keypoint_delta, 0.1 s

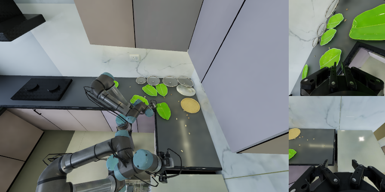R 133 809 101, 47 88 -1, -1 0 -100, 88. L 9 1067 731, -11 71 70, 48 65 -59, 23. Camera 1153, 0 77 64, 100 0 0

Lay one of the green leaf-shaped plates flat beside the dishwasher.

L494509504494495507503490508
